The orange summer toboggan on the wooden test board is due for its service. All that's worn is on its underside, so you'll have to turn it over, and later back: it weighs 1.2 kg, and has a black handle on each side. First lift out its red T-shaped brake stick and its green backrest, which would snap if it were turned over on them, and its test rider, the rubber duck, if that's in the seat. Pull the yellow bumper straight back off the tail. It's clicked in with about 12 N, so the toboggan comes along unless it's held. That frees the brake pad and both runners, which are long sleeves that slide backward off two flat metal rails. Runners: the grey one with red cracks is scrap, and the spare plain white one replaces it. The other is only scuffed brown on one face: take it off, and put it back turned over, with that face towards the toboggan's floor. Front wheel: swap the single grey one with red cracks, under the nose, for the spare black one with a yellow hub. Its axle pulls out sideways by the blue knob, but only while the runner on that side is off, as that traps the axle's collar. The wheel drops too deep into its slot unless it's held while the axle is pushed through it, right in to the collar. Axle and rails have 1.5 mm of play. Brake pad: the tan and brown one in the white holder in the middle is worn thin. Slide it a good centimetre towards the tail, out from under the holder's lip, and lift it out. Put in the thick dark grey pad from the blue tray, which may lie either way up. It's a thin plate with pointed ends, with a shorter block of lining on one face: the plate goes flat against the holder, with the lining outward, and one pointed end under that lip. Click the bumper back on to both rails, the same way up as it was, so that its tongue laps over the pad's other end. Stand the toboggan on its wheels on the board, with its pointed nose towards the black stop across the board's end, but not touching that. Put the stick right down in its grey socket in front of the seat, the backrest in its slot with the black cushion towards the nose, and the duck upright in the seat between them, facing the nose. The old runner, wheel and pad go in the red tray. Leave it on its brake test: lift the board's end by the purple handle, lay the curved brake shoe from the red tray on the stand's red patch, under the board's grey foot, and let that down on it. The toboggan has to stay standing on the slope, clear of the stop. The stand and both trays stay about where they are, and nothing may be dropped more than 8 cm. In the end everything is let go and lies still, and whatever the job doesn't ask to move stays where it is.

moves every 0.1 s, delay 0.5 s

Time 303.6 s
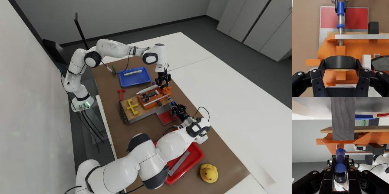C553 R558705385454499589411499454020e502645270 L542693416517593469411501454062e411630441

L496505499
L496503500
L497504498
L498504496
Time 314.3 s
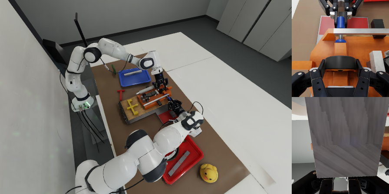C553 R552705397454499589411498454020e500645275 L542707417528579446411500453062e407628450

L497504505
L497504505
L497504505
L497504505
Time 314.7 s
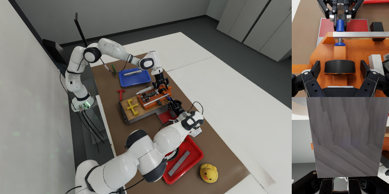C553 R552705397454499589411499454020e500645275 L542706415529579445411501454084e407628449

L497504505
L497503505
L498502504
L498490504
L498479504
L497465506
L496453508
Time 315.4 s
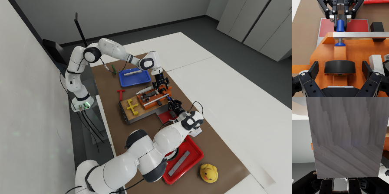C553 R552705397454499589411499454020e500645275 L542706415529579445411500453087e407628449

L491458516500497504468
L487468524500494507468
L482483534501491510470
L479493540502488512486
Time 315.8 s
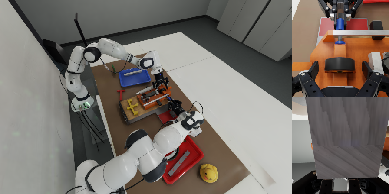C553 R552705398454499589411499454020e500646275 L542705417529579445411500454087e406627450

L478499540502488513500
L473503539503487514500
L469505539504487514500
L467506537505487514500
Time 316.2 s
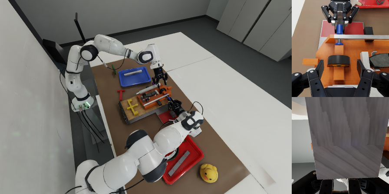C553 R552705398454499589411499454020e500646275 L539694421527580446412497452062e402623450

L464506537505487514500
L462506536505487514500
L463506535506487513500
L462507536506487513500
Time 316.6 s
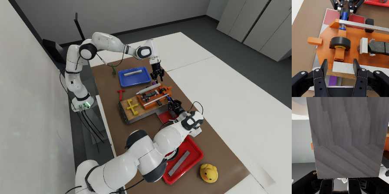C553 R552705398454499589411499454020e500646275 L533693433524582448420487442055e399621451

L461507536506486513500
L462507535506487513500
L462507535507486513500
L462507536507486513500
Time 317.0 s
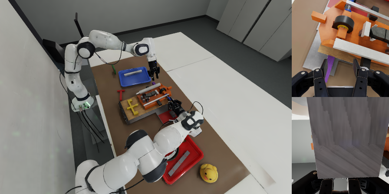C553 R552705398454499589411499454020e500646275 L524694443519586453430478432055e395618452

L463506534507486512500
L462506535507486512500
L462506535507486512500
L463505534507486512500
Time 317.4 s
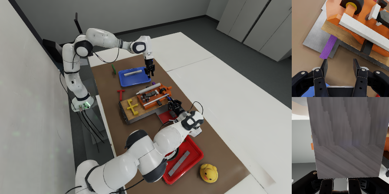C553 R552705398454499589411499454020e500646275 L515697454514590458442473423055e391615452

L463505535508486512500
L463505535508485511500
L464505534508486511500
L463505534508486510500
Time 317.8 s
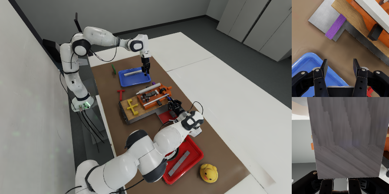C553 R552705398454499589411499454020e500646275 L504699466509593464458471414055e387612452

L462505535508485511500
L464505534508485510500
L463505534509485510500
L463506534509485510500
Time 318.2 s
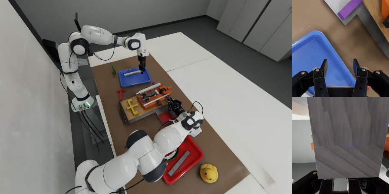C553 R552705398454499589411499454020e500646275 L496701475504595469472471408055e384611452

L465506532509486510500
L464509531509486509500
L464512530510485509500
L465513528510486509500
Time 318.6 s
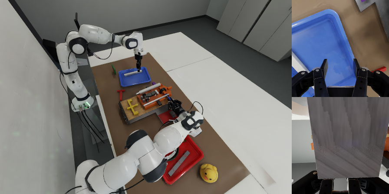C553 R552705398454499589411499454020e500646275 L485704487499597475491475404055e381609452

L466516528511485508500
L467518527511485507500
L468519525511486506500
L477513518509491504500
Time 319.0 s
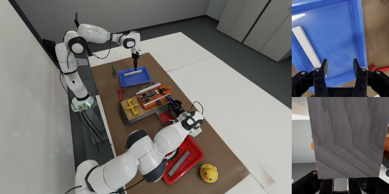C553 R552705398454499589411499454020e500646275 L476706495494598480505480402055e379608452

L482513514508493504500
L487512512508494503500
L489513511508494503500
L490513511507495502500
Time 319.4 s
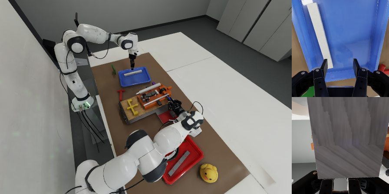C553 R552705398454499589411499454020e500646275 L464713504487598486523489403055e377608452

L492510510506496502500
L496509509506498501500
L499508508505499501500
L501508506505500501500
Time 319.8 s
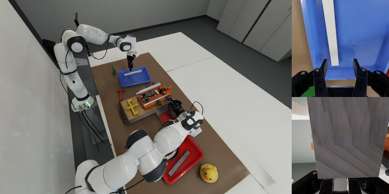C553 R552705397454499589411499454020e500646275 L459717507485598489530494405055e376607452

L502509506504500501500
L502510507504500501500
L503509507504500501500
L504508507504500501500
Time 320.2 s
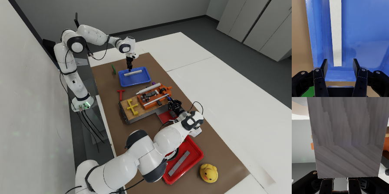C553 R552705397454499589411499454020e500646275 L457721508484598490533496406055e376607453

L505506508504500501500
L505505508504500501500
L505504508504500501500
L505504508504500501500
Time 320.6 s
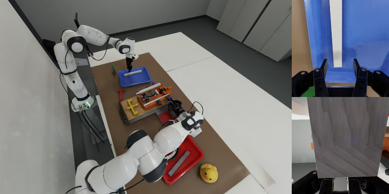C553 R552705397454499589411499454020e500646275 L456722508484598490533496406055e376607453

L505504508504500501500
L505504508504500501500
L505504508504500501500
L505504507503500500500
L505503504
L505501502
L504500501
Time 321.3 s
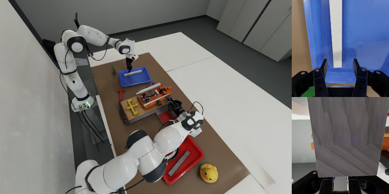C553 R552705397454499589411499454020e500646275 L456723508484598491533497406055e376608453

L503499501
L503499501
L503499500
L503499500
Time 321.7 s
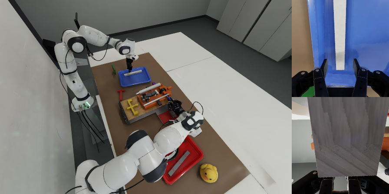C553 R552705397454499589411499454020e500646275 L456724510484599493534499406055e377608453

L503499500
L503499500
L503499500
L503499500
L503499501
L502499501
L502499502
L501499502
L501499502
L511500505502500496500
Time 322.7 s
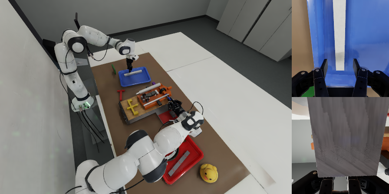C553 R552705397454499589411499454020e500646275 L457724510484599494533499406055e377608453

L520501509504500492500
L531502513505500487500
L537504513506500483500
L540506512505500481500
L539507510504500480500
L527506504502500486500
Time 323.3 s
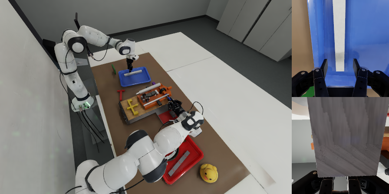C553 R552705397454499589411499454020e500646275 L459724510486599495533500406055e377608453

L519508502501501489500
L515511501500501491500
L511515499499501493500
L505519498498501495500
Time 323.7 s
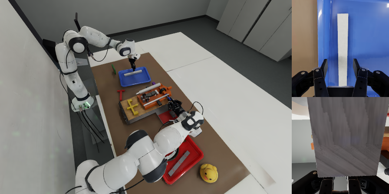C553 R552705397454499589411499454020e500646275 L472725517505600505534503406055e379609454

L501516497498501497500
L500514496498501497500
L500511496498501498500
L499510496497501498500
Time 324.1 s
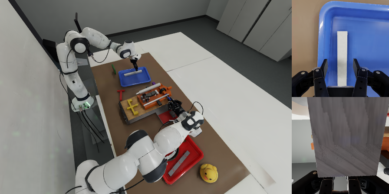C553 R552705397454499589411499454020e500646275 L477727518513599508534503406055e380610455

L499507496497501498500
L500507496498501498500
L500508497498501498500
L499510497498501498500
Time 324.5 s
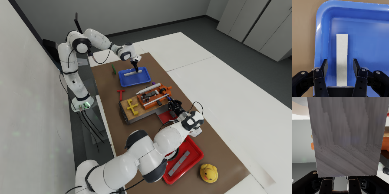C553 R552705397454499589411499454020e500646275 L478732518515599508534503406055e382611456

L499509497498501498500
L499506497498501498500
L499503497498501498500
L499501496498501498500
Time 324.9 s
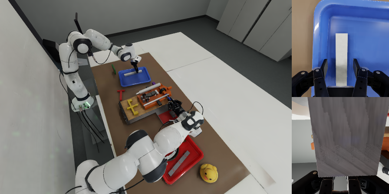C553 R552705397454499589411499454020e500646275 L478734518515599508534502406055e383612457

L499500496498501498500
L499500496498501498500
L499500496498501498500
L499500497498501498500
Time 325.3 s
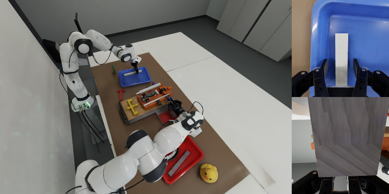C553 R552705397454499589411499454020e500646275 L478737518515599508534502406055e384613457

L498500497
L498500498499501499460
L498499499499501499460
L498499499499501499460
L498499499499500499463
L498499499499500499475
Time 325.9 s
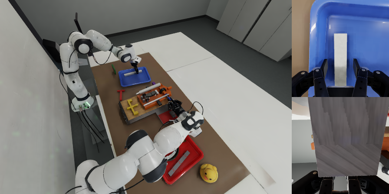C553 R552705397454499589411499454020e500646275 L478737518516599507534501406055e384613457

L498499499499500499475
L498499499499500499475
L498499499
L498499499
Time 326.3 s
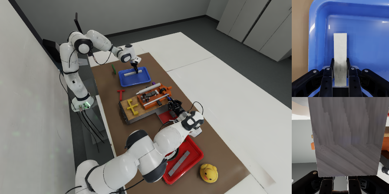C553 R552705397454499589411499454020e500646275 L478737518516599507533501406025e384613457

L498499499
L498499499
L498499499
L498499499
L498499499
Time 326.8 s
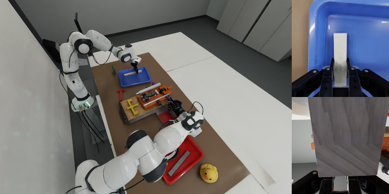C553 R552705397454499589411499454020e500646275 L478737518516598506533501406025e384613457

L498499499
L498499499
L498499499
L498499499
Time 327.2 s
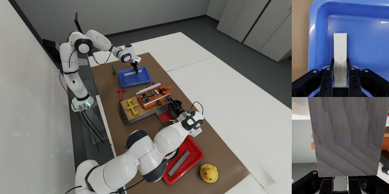C553 R552705397454499589411499454020e500646275 L478737518517598506533500406025e384613458

L498499499
hold
hold
hold
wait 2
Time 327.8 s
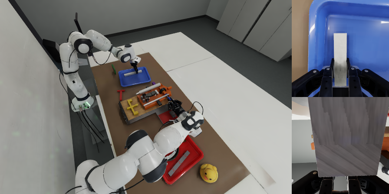C553 R552705397454499589411499454020e500646275 L478737517517598506533500406025e384612457

hold
L500488501
R499500501 L500477501
R499500501500500500526 L500463499
R499500501500500500526 L501452497
R499500501500500500526 L502451487
R499499501501500500517 L503454477
R501497499501501500505 L504463473
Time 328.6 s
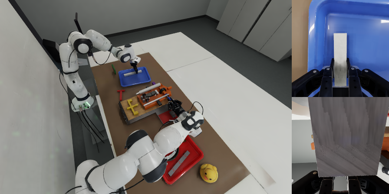C553 R552705397454499589411499454020e500646275 L478736517517598506533500406025e383612457

R502496497 L503468467501497501490
R503496497 L501471464501496501490
R502495497 L499470463502496501490
R502495497 L498477473502497501490
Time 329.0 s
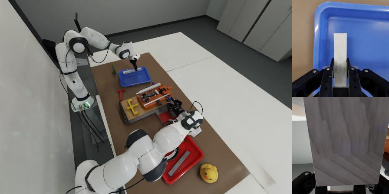C553 R551706398454500589411499454046e500646276 L477723514517598505532499405025e377608452

R502495497 L497475474503497502490
R502495497 L496473473503497502490
R502495497 L498470469503497502490
R502495497 L499475476503497501490
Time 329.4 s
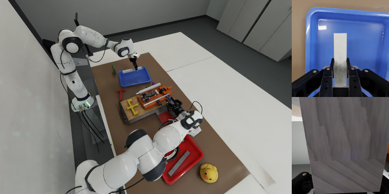C553 R551707398454501589411499454046e500646276 L479714504518598504533497406025e372605447

R502495497 L498474475503497501490
R501495497 L497474473503497501490
R500495498 L498471469503496501490
R499495499 L499476476504497501490
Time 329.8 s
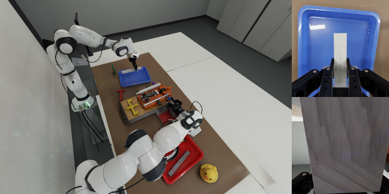C553 R551707398454501589411499454046e500646276 L478707494517598503534497406025e366603442

R498495500 L499477473504497501490
R497496500 L498478471504497501490
R497496500 L498478466504496501490
R497496500 L499482474504496501490
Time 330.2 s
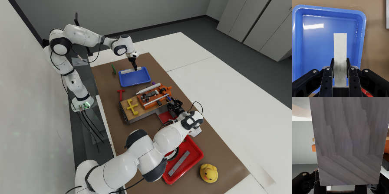C553 R552707398455501589411499455046e500646276 L478700485517598503534497406025e361601438

R500495495 L499483471504496501490
R503495491 L499485469504496500490
R505494487 L499485463503496500490
R503495488 L499488471504497500490
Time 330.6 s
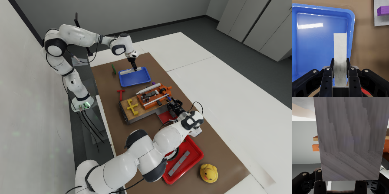C553 R553707398455501589411499455046e500646276 L478694476517599503535497406025e357601435

R504494486 L499490469504497500490
R504493484 L499492467504497500490
R504492482 L500493462503496500490
R502494485 L500494471503496500490
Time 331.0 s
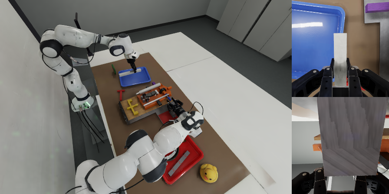C553 R553706397455501589411499455046e500645275 L478690466516599504536498407025e354600432

R498495484 L500494469503496500490
R494496484 L500494467504496500490
R492496482500497500500 L501494461504496500490
R492497485500497499500 L501494470504497499490
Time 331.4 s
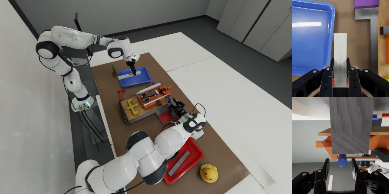C553 R556705393456499590410499456046e501645273 L477689452516599504537498407025e351600429

R484500481500497499500 L501494469504497499490
R475503478499497498500 L501494468504497499490
R467505474499497498500 L501495462503496499490
R472504477499497498500 L501494470503497499490
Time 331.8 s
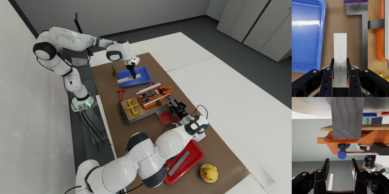C553 R557703389457498590410498457046e501643271 L477688443516599504538498408025e350600427

R471502476499498498500 L502495469503497499490
R471501476 L503495467504496499490
R468502474 L504496461504496499490
R474500479 L504495469503497499490
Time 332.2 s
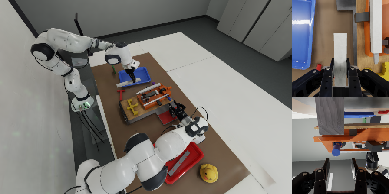C553 R553703385456498590410498456046e499640269 L477689429515599505539498408025e349600426

R477499485501498499500 L506496467503497499490
R479498492 L508497466503497499490
R479498496 L509498460503496499490
R484498499 L511498467502497499490
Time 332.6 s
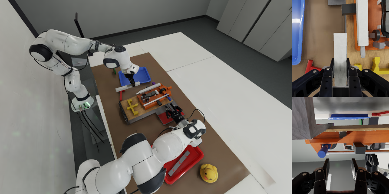C553 R547704380455499589411498455046e497635267 L476689420515599505540499408025e348600425

R487496504 L513500464501497499490
R489495510 L515503462501497499490
R490494514 L516506456501497499490
R493495513 L517504463
